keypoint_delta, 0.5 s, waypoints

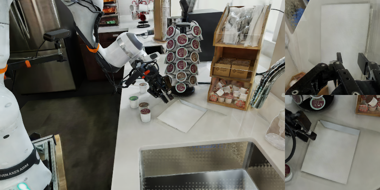R 81 431 725, 53 73 -44, -56 69 47, 34. Camera 493, -3 49 87, 100 7 0

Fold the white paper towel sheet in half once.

R466433493520487482448544541
